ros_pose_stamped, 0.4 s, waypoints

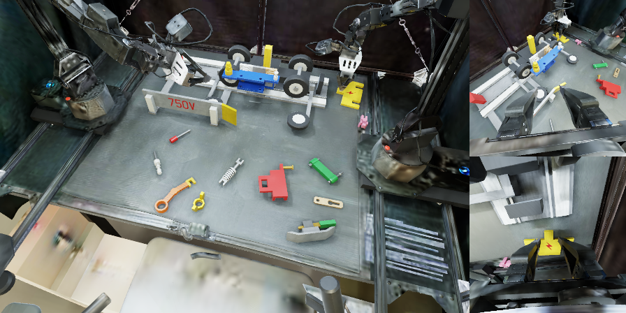R 300 -315 36, 0 3 -100, 99 -13 0, 38. L 55 92 193, 58 -60 -56, -70 -71 4, 46. Camera -563 -161 708, 57 15 -81, 25 -97 -1
right_pose: {position: {x: 0.2997, y: -0.3151, z: 0.0361}, orientation: {x: -0.752, y: -0.659, z: -0.008, w: 0.010}}
right_gripper: {position: 0.0381}
left_pose: {position: {x: 0.0546, y: 0.0920, z: 0.1926}, orientation: {x: 0.821, y: -0.325, z: 0.428, w: 0.194}}
left_gripper: {position: 0.0457}

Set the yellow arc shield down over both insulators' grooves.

right_pose: {position: {x: 0.2922, y: -0.3181, z: 0.0077}, orientation: {x: -0.751, y: -0.660, z: 0.004, w: 0.015}}
right_gripper: {position: 0.0382}
left_pose: {position: {x: 0.0497, y: 0.0961, z: 0.1809}, orientation: {x: 0.818, y: -0.341, z: 0.428, w: 0.179}}
left_gripper: {position: 0.0445}
